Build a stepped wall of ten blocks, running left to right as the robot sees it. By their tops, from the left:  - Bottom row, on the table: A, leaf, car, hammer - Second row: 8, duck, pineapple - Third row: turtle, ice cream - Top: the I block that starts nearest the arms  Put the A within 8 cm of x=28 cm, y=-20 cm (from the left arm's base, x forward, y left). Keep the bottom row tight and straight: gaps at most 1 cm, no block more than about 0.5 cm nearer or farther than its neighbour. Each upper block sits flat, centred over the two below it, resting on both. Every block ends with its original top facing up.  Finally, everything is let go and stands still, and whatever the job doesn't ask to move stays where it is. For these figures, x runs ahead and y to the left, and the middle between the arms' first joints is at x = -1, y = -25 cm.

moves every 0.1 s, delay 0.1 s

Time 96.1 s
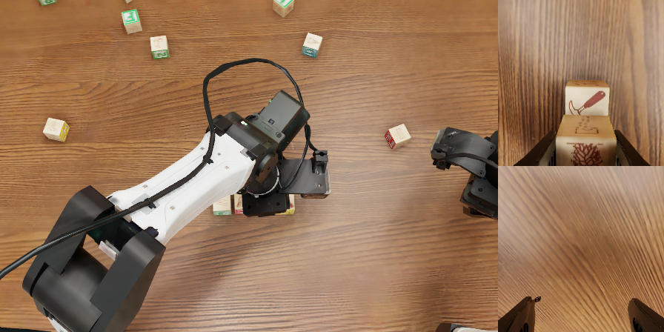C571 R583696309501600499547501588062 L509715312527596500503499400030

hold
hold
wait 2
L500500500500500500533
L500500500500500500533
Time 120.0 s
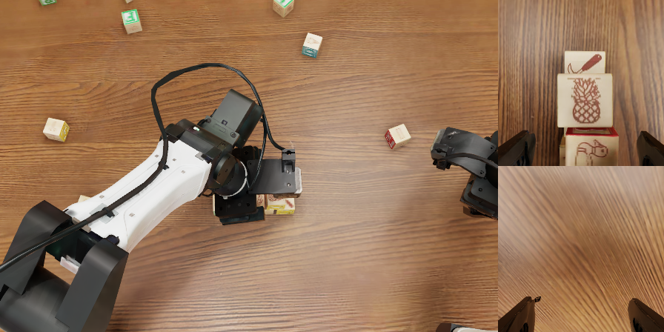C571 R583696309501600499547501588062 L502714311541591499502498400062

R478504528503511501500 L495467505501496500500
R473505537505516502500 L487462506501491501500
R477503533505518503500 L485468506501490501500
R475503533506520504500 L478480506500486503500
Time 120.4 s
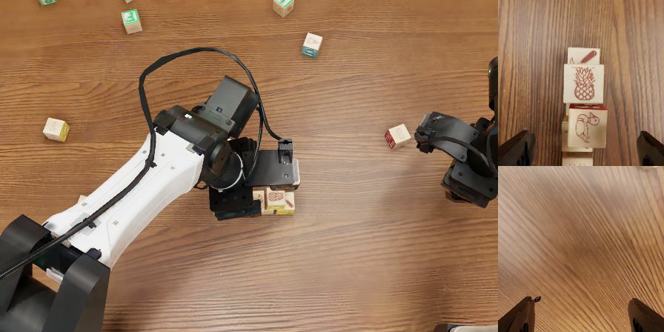C571 R578697316501600502554498584062 L499705312540592499506496400062

R472503536507522504500 L470491503498483505500
R473503532506519504500 L469496501498483506500
R472504532505521505500 L466501499498482507500
R472504535506522505500 L462507494496481508500
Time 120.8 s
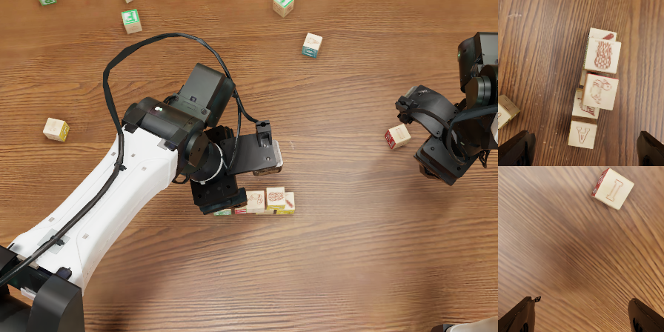C571 R571699325500600509568493573062 L493699314539592504520496402062

R473503533506520504500 L463512491494483509500
R473504532505521504500 L461514490493482509500
R472504535506522504500 L459514490493481509500
R476504533506520503500 L462513489494482509500
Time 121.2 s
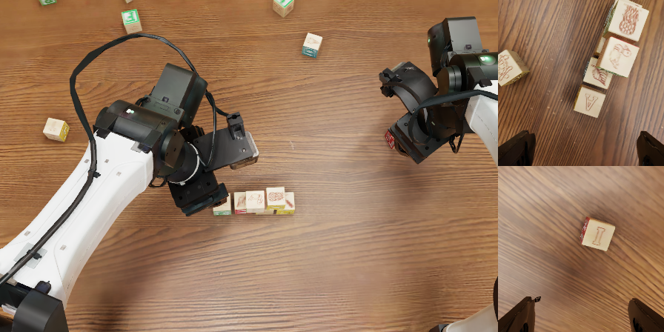C571 R563700335499599515580492559062 L483699313534594507537493408062

R476504532506521503500 L462512490494482509500
R475504535506522503500 L460513489494481509500
R477504533506520502500 L463513489494483509500
R476505533506521502500 L462513488494482509500
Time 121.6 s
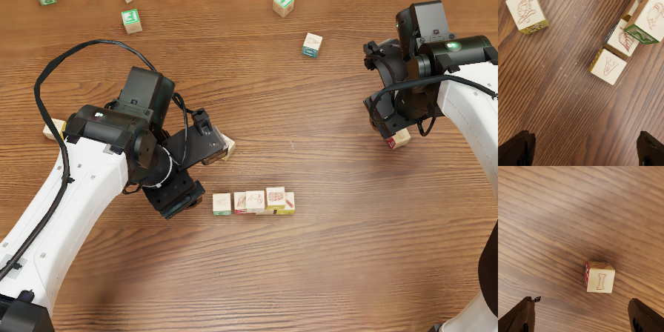C571 R555701345499598522590492543062 L472699312528596509554492416062

R475505535506522502500 L461513488493481509500
R477504533506520501500 L463513488493483509500
R477505533507521501500 L463513488493483509500
R476505536507522501500 L461513487493482509500
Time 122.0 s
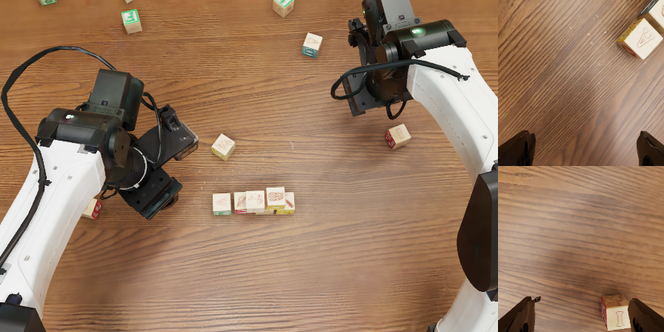C571 R548702354501596527596492525062 L462700312522597510568492428062

R478504533507520501500 L464512487493483509500
R477505533507521502500 L463512486493483509500
R476505535508522502500 L461512486493482509500
R477505533507520501500 L464512486493483508500
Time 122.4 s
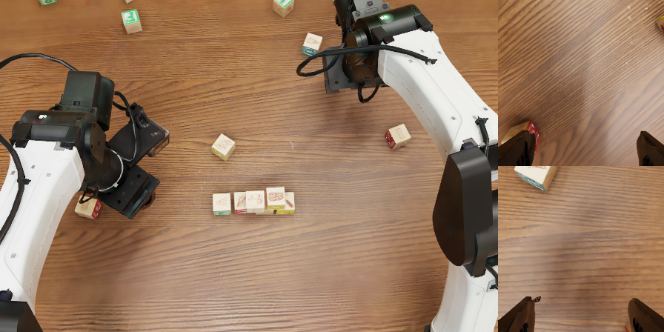C571 R541703364505594532600493506062 L452701311516598509581492441062

R477508532507520501500 L464513485493483509500
R478509532507521501500 L464514485492482509500
R480509529506520501500 L466515485492484508500
R483512525505518500500 L469518486491486508500
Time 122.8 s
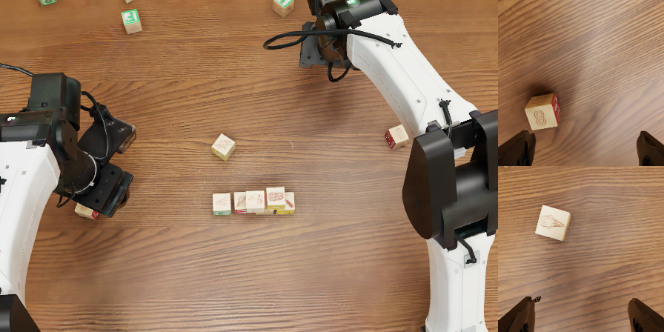C571 R533705375509592538599496488062 L442702310510599509590495457062

R487513522505516500500 L474520486491488507500
R490513520505513500500 L477522486491489506500
R492513516504511499500 L481521486491491505500
R492511513503509499500 L483521487492492505500
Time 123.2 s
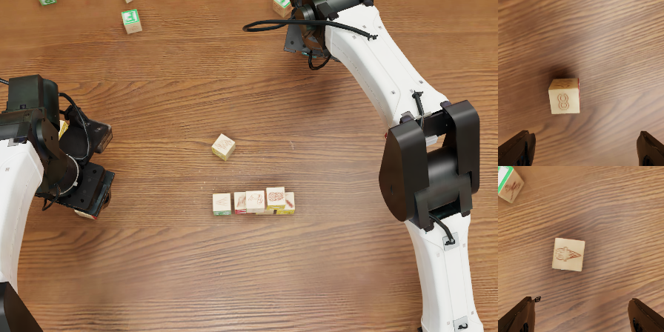C571 R530707382512591540596499474062 L435703309506600507595497468062

R493509508502506498500 L488519488493495504500
R494510506501504498500 L491519489493497504500
R496511505501503498500 L492520490494498504500
R496513506501502498500 L492522491494498504500
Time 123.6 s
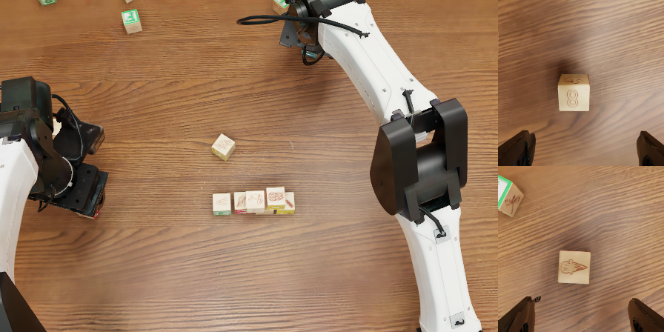C571 R529709385514590541595499469062 L432705309505600505596497472062

R497515506501502498500 L492523490493498503500
R497515507501502498500 L493523489493498503500
R497511507502502498500 L494520488494498503500
R497508506502502498500 L495517488494498503500
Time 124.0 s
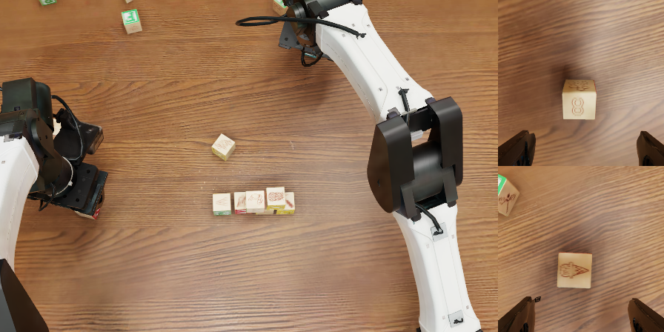C571 R529711385515590540595499468062 L431707310504600505596497473062

R497506506502501498500 L495515488494498503500
R497505505 L495514489494499503500
R497506504 L495514488494499503500
R497507504 L495514489494499503500
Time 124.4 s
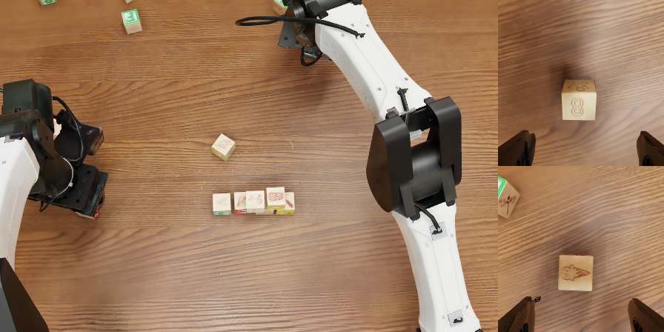C571 R529711386515590540595499468062 L431708309504600505596497473062

R497507504 L495514489494499503500
R497507504 L495514489494499503500
R497507504 L495514489494499503500
R497507504 L495514489494499503500
R498507504 L496512490496499503500
R497507504 L497507494498499502500
R497507504 L499502497
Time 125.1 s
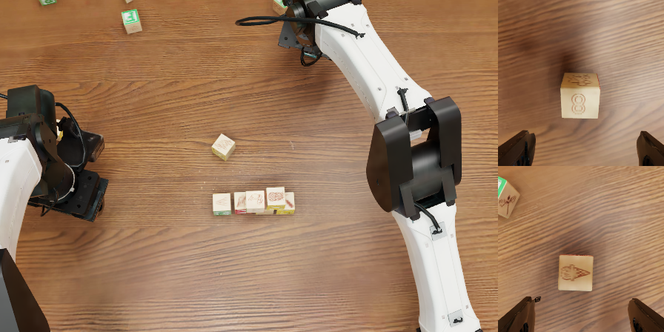C571 R529711386515590540595499468062 L430711307502600500596498474062

R497507504
R497507504
R498507504
R497506503
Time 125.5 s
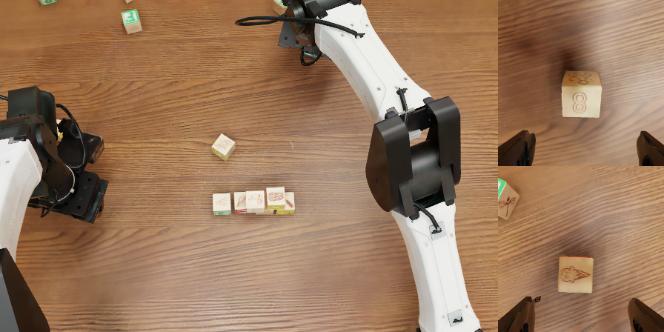C571 R529712386515590541594499467062 L430711307502600500597498474062

R497503501
R496500502
R496499501
R497500501
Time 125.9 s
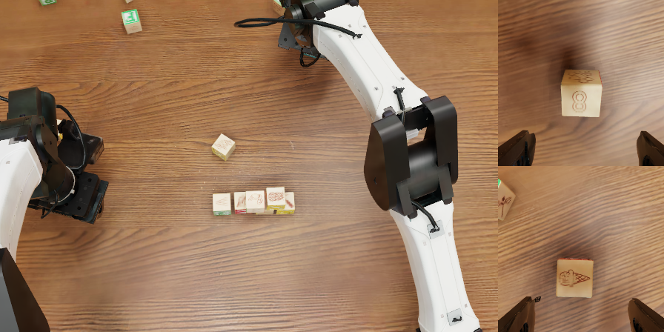C571 R529713386516590541594498467062 L430711306502600500597498475062

R497501500
R497500500
R497500500
R497501500
R497508505501501500500 L500508503
R497516508 L500515504500501500500
R497516508 L500514501
R499517506 L500517499497501500500
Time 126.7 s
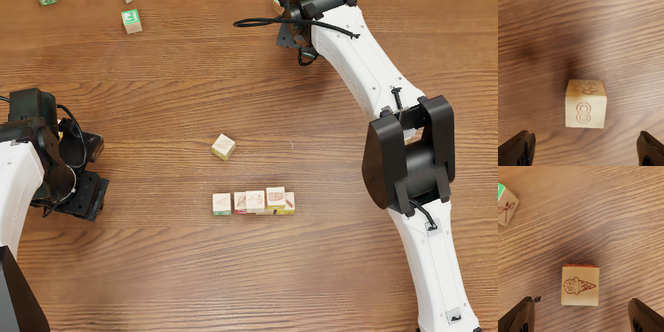C571 R528715388516590541594498467062 L430713308501600502597499475062

R500513507501502500500 L500517501
R501510509 L501517500497502500500
R502510508 L501515499497502499500
R503509507 L500513499497501499500
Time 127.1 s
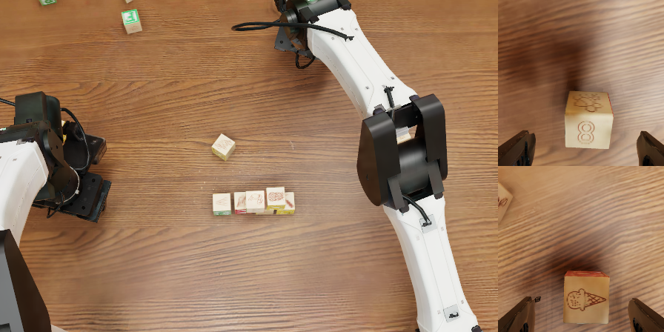C571 R528720389516590541594498467062 L430718309501600502597500475062

R503509506 L501512499
R503508506 L501512499
R503508507 L501512499
R504507506 L501511499
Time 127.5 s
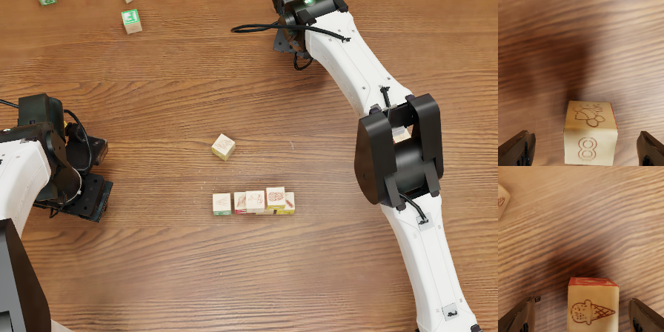C571 R527722390516590541594498467062 L429720309501600502597500475062

R504505505 L501509498
R505503504 L501506498
R505501504 L501505498
R505502503 L501505498
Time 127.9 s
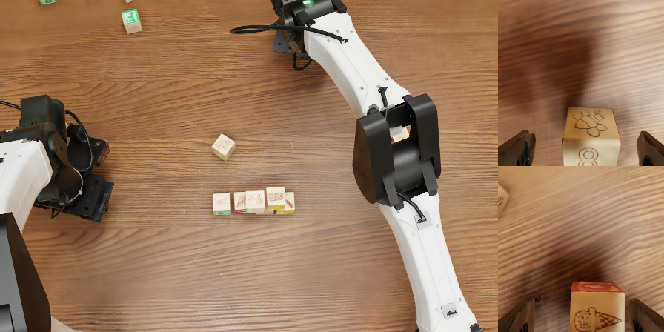C571 R527724391516590541594498467062 L429722309501600501597499475062

R505502503 L501505498
R505502503 L501505498
R505502502 L501505498
R505502502 L501505498
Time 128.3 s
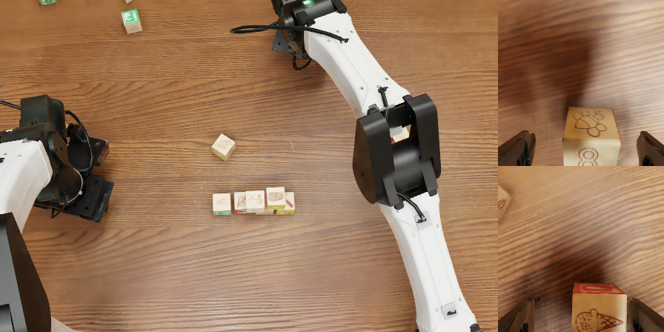C571 R527724391516590542594499466062 L429722309501600501597499475062

R505502502 L501503499
R505502502 L501502500
R505502502
R505502502
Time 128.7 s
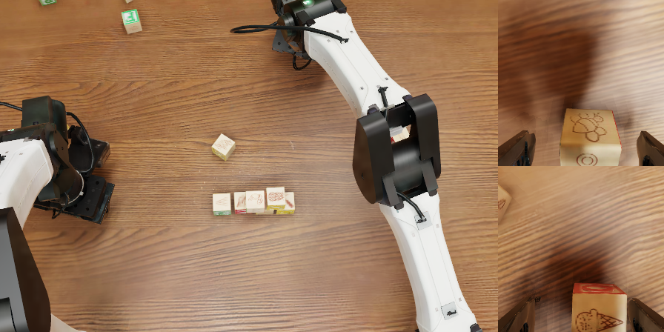C571 R527724391516590542594499466062 L430723309501600500597499475062

R505502502
R505502502
R505502502
R504501502
R502499502
hold
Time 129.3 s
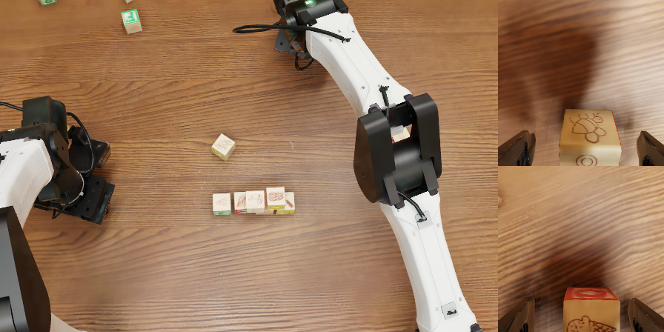C571 R528724392517590541594498466062 L430723309501600499597498474062

hold
hold
hold
hold
L500499500500500500460
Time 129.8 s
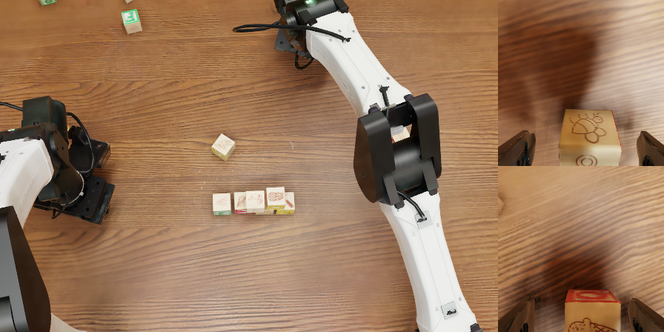C571 R528724392517589542594499466062 L430723309501600499597498474062

L500499500501500500460
L500499501501500500477
L500499500500500500489
L500499500500500500489
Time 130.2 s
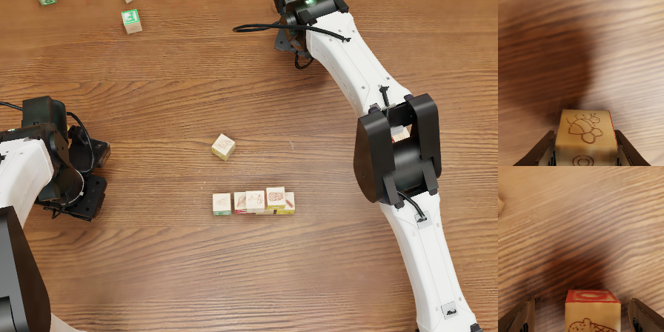C571 R528724392517589542594499466062 L430723309501600500597499474030

L500499500500500500489
L500489498
L501478497
L508464498501506501490
L513450506506512501490
L523451513509519501490
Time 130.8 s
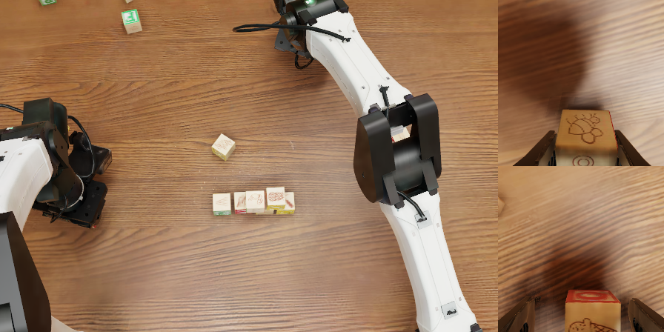C571 R528724392517589542594499466062 L431719305503600493596496472030

L530460512508523501490
L536472508505525500490
L538478506504525500490
L538480507505525500490
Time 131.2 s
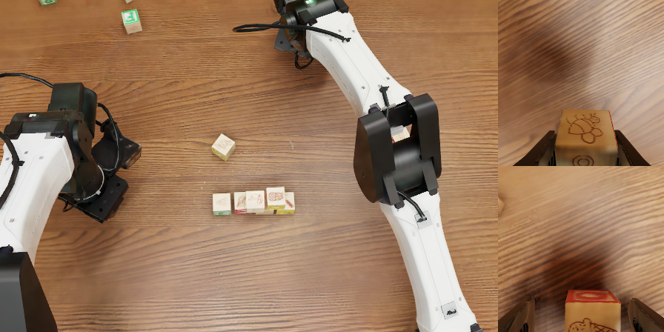C571 R528724392517589542594499466062 L442710306501600495586497449030

L539480508505525499490
L540480507505525499490
L540480507505525499490
L541482506504525499490
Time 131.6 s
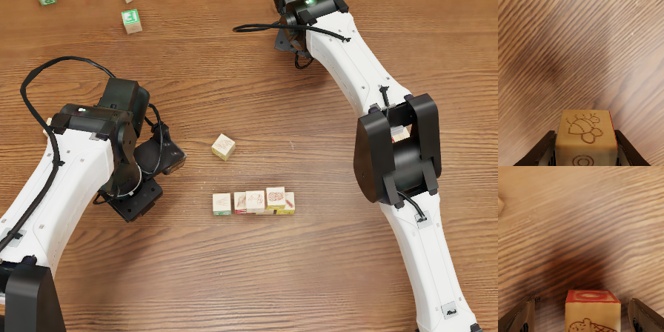C571 R528724392517589542594499466062 L455707307501600496568497427030

L540484505503525499490
L541486505502525499490
L541488503501525500490
L541488504502525500490
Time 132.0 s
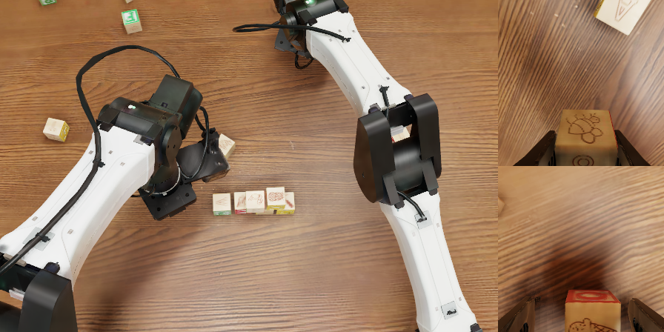C571 R528724392517589542594499466062 L468704308501600498545498411030

L541489504502526499490
L541496505502526499490
L538501506501524499490
L527502505501518500490
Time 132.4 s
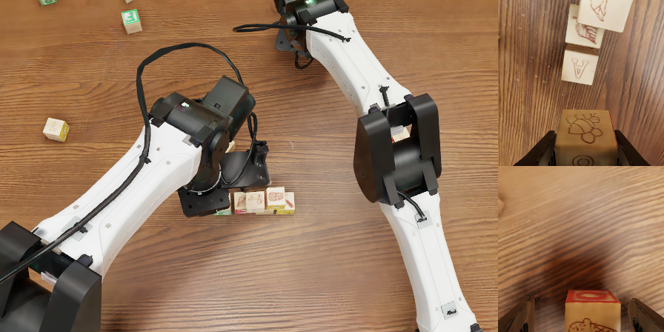C571 R528724392517589542594499466062 L482704309500600497518497402030

L518506507501511499490
L513508509503507499490
L512510510503505499490
L510510506502504499490
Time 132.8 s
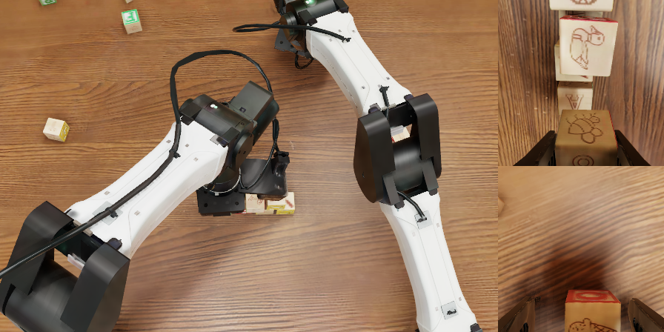C571 R528724392517589542594499466062 L487708310499600497506497400030

L507509504
L504506501
L503506499
L503507499
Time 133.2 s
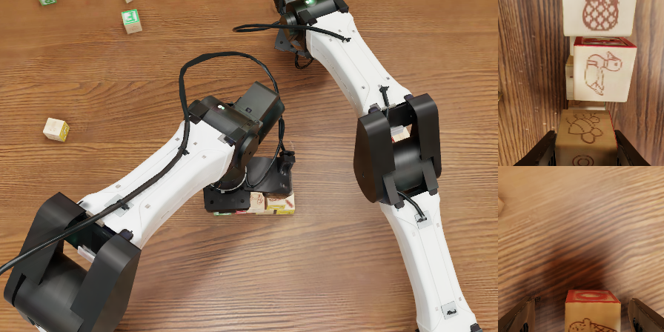C571 R528724392517589542594499466062 L489711312501600499504499400030

L503509498
L502510498
L501510497
L500508496
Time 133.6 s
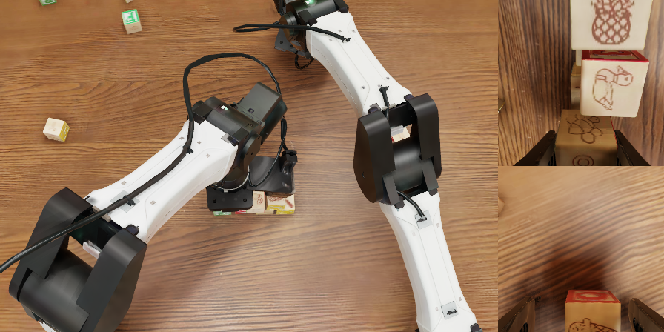C571 R528724392517589542594499466062 L490713313501600500504500400030

L500505495
L500504495
L500503496
L499503496
L499503496
L500503496
L499503496
L499503496
L499503496
L499503496
L499503496
L500502496
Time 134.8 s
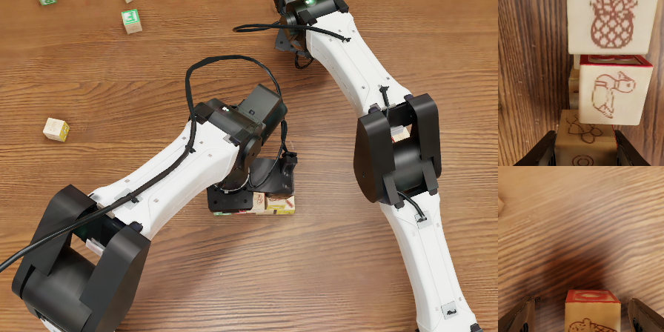C571 R528724392517589542594499466062 L490714313501600499504499400030

L501501497
hold
hold
hold
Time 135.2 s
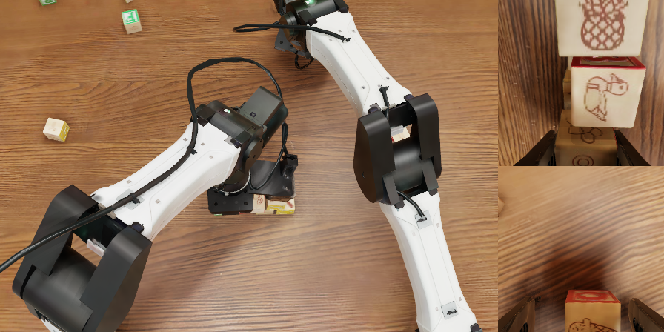C571 R528724392517589542594499466062 L490714312500600499503499400030

hold
L500500500499500501540
L499500500499500500540
L500500500500500500532
L500499500500500500510
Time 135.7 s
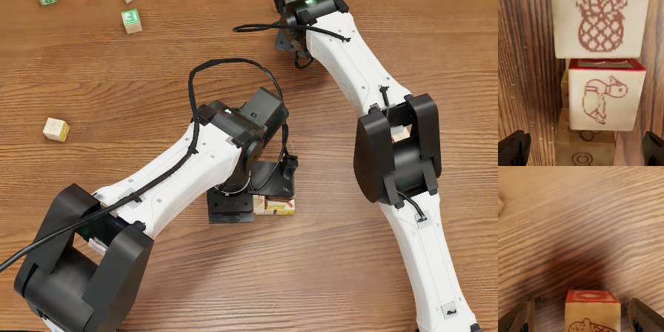C571 R528724392517589542594499466062 L490715312500600498503498400071

hold
hold
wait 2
L507499500
L513499500
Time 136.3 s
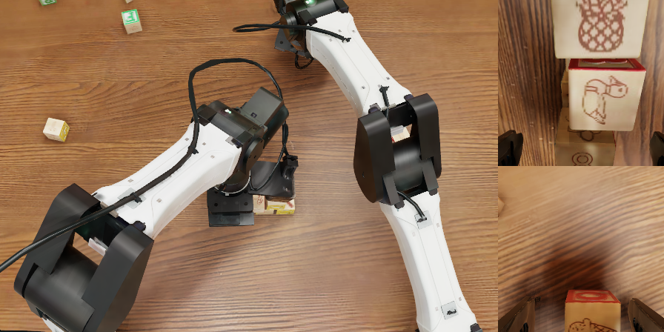C571 R528724392517589542594499466062 L490715312500600498503498400078

L517499501
L518497505
L515493509503497498500
L513492509503497498500
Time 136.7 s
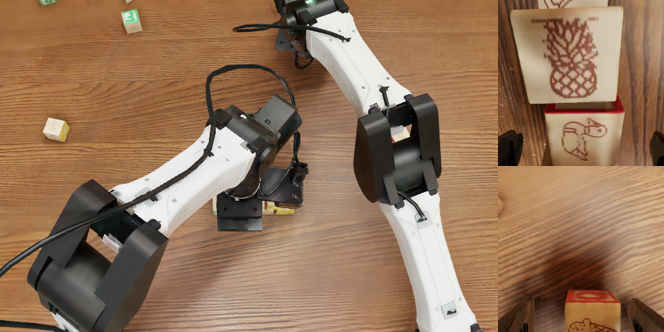C571 R528724392517589542594499466062 L494717310499600497500497400078

L513492508502497498500
L514493508502497498500
L514494507502498498500
L514493507502498499500
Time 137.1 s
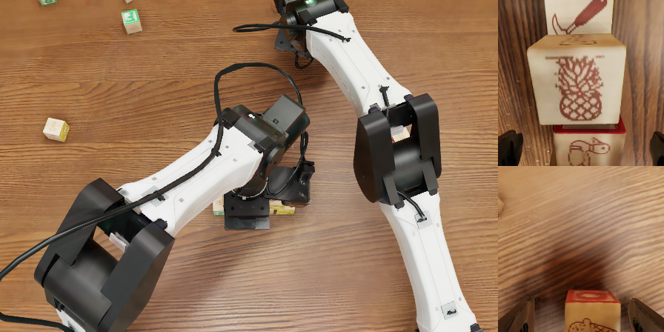C571 R528724392517589542594499466062 L496717311499600497501497400078

L512493507502498499500
L509493507502497498500
L506493507502497498500
L505493507502498498500
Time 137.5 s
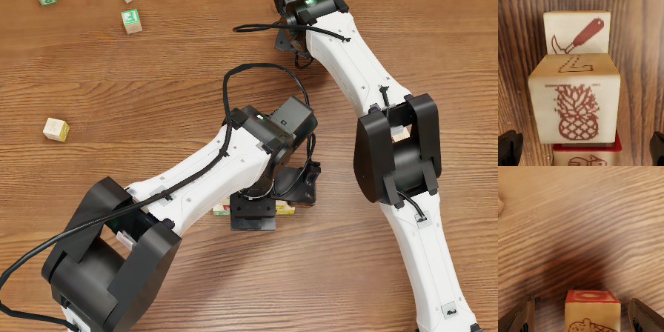C571 R528724392517589542594499466062 L498717311499600497501497400078

L505493507502498498500
L505493507502498498500
L505493507502498499500
L505493507502498499500
L505493507502498498500
L505493507502498498500
L505493507502498498500
L505493507502498498500
L505493507502498499500
L505493506
L503495504
L501498502
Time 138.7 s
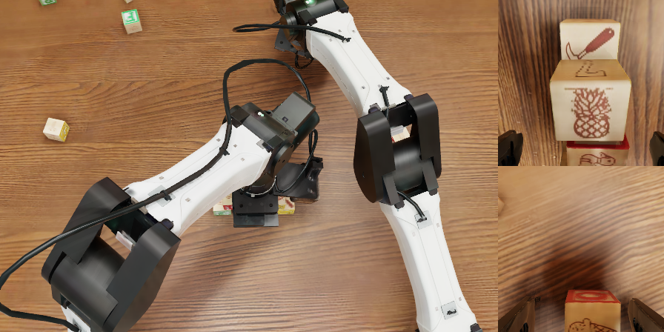C571 R528724392517589542594499466062 L499716312500600499502499400078

L501498502
L501498502
L501498502
L501498502
L501498502
L501498502
L501498501
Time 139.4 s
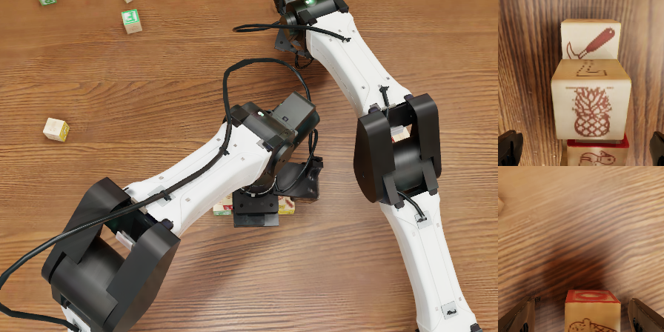C571 R528724392517589542594499466062 L500716312500600499502499400078

hold
hold
L501500501500500500460
L501500500500500500460
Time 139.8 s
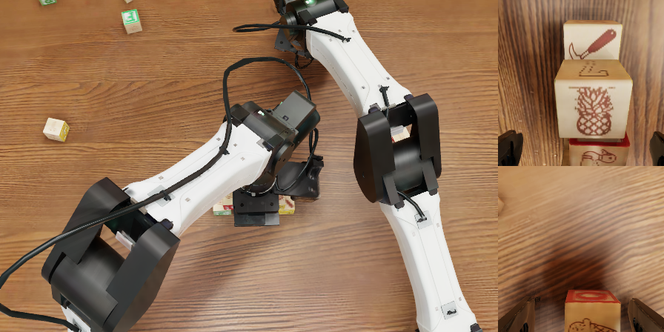C571 R528724392517589542594499466062 L500715312500600499503499400067

L500500500500500500462
L500500500499500500479
L500501500499500500489
L500501500500500500489
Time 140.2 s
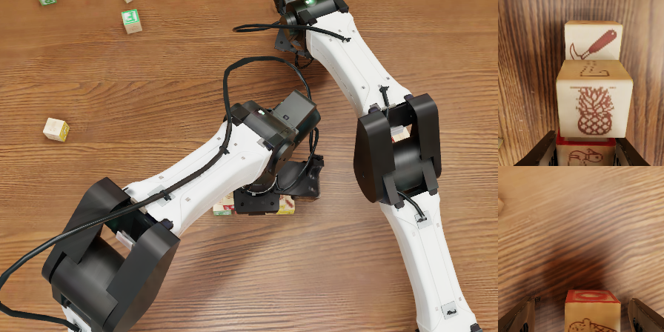C571 R528724392517589542594499466062 L500715312500600499503499400030

L500500500500500500489
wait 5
R500499500
R499500500500500500460 L500500500500500500540
R500500500500500500460 L500500500500500500540
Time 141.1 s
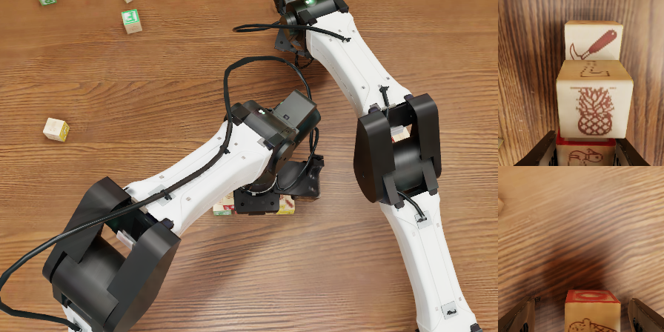C571 R528724392517589542594498466051 L500715312500600499503499400038

R499499501500500500478 L500501500500500500532
R499499501500500500489 L500501500500500500510
R499499501500500500490 L500501500500500500505
R499500500500500500490
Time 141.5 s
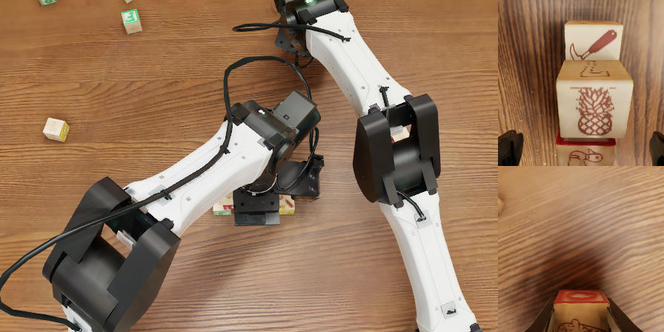C571 R528724392517589541594498466029 L500715312500600499503499400077

R499500501
hold
L497497500
L495495500
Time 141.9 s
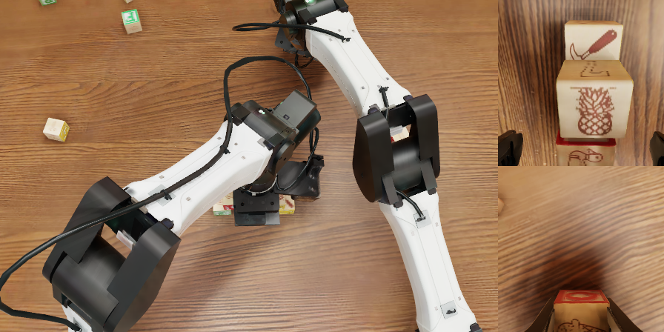C571 R528724392517590541594498466029 L500715312500600499503499400078

R499490498 L494492501
R498480495 L493489501
R495467490501494501490 L492486502
R491455486503489501490 L491483504
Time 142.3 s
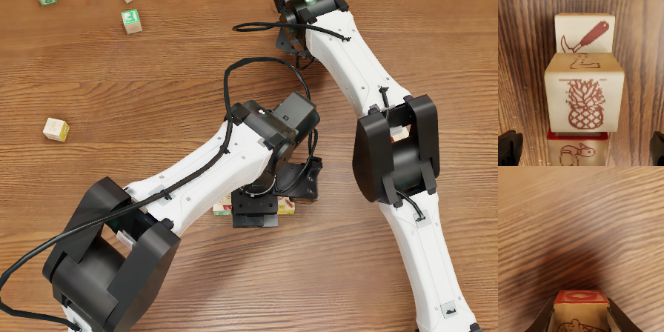C571 R529724390518590539594496466029 L499715311498600497503497400078

R490454487504488502490 L492482505503501497500
R487452484505483503490 L490478505504501497500
R485457477503478503490 L486474504503501497500
R484466467501473502490 L483473504503501497500
